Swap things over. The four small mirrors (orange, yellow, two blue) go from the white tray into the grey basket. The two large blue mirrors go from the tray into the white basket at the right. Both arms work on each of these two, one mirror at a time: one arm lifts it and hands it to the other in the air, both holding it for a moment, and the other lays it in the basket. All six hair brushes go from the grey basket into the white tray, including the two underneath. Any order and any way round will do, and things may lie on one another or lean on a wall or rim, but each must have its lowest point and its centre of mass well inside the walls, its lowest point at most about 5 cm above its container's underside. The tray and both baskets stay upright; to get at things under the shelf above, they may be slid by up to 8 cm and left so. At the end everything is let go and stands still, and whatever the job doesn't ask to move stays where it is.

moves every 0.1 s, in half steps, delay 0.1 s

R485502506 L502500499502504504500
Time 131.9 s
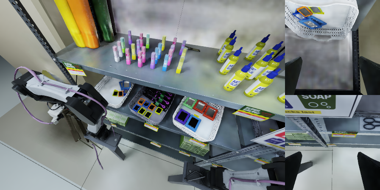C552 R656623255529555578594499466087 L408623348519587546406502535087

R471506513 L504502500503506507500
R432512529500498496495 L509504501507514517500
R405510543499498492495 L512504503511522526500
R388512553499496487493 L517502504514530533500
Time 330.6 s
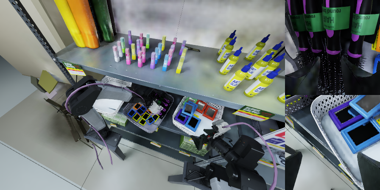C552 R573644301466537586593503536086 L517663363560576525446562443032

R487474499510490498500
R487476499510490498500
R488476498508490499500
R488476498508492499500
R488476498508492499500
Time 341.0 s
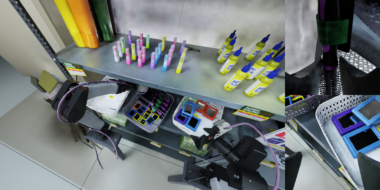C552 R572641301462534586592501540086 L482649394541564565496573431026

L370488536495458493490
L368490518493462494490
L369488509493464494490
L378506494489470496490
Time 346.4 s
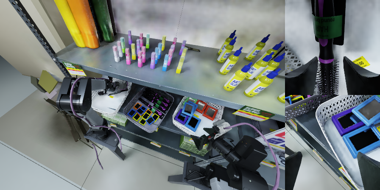C552 R572641301462534586592501540086 L440668393513582555523552418039

L594416496525532513494
L598418495524534516494
L597420489527536517495
L599416488529536516500
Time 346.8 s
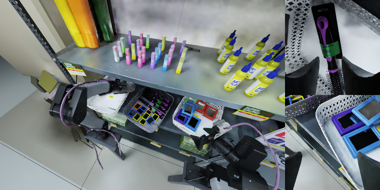C552 R572641301462534586592501540086 L457659390522579558504558419033

L603420477528536514500
L606432468523536514500
L606442459518536512500
L604448453515536509500
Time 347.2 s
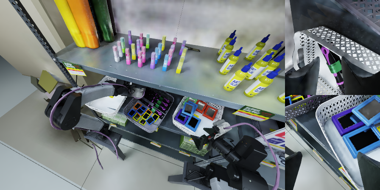C552 R572641301462534586592501540086 L475655381530578555480561424033

L600460448508534508500
L599470447502532506500
L597490447494530507500
L593510447488528507500
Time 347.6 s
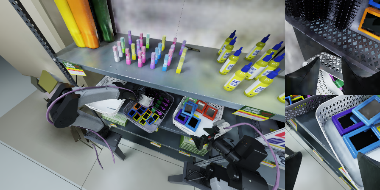C552 R572641301462534586592501540086 L491655369537582544459557429033

L585522450485526506500
L585528450483524505500
L578528460486522502500
L573526468487518499500
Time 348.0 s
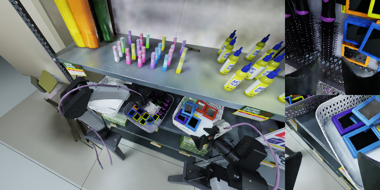C552 R572641301462534586592501540086 L502663359534590528443544430033

L560512487494512496500
L553498501499508492500
L543484508502504490500
L536478508504502489500
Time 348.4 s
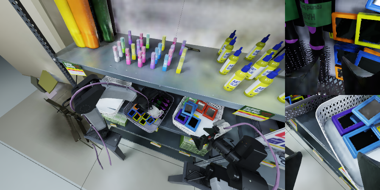C552 R572641301462534586592501540086 L506670356532593520438536430033

L533474510507502491500
L531474511507502491500
L530474509507502491500
L530474509507502491500
L530474509507502491500
L530476509505502491500
L527476508505502491500
L528476510505502491500
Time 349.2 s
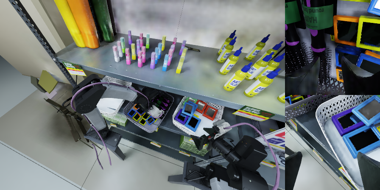C552 R572641301462534586592501540086 L507670356533592519438537430033

L528476510508502492500
L528474510508502492500
L526474510508502492500
L528474510508502492500
L528474510508502492500
L528474510508502492500
L528474510508502492500
L526474510508502492500
L522480510506500493500
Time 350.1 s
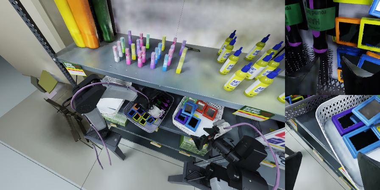C552 R572641301462534586592501540086 L509669356535592519438538431033

L512488508
L509490505
L509490505
L509490505
L509490505
L509490505
L507492506
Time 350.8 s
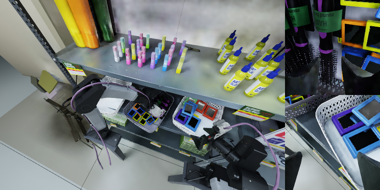C552 R572641301462534586592501540086 L510668356536591520439540431033

L502494506
L499498503
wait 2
L500504504501502502500
L502508504
L505518511
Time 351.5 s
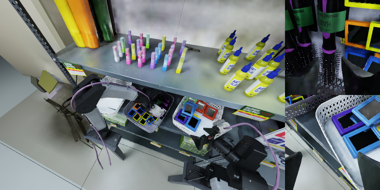C552 R572641301462534586592500540086 L511667357537591521439540432033

L506526515501506502500
L506532515499506503500
L506532513499506503500
L503526512
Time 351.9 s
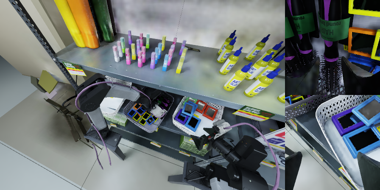C552 R572641301462534586592500540086 L513671358537590521438541433033

L499520509
L498512505
L497508503
L497506503
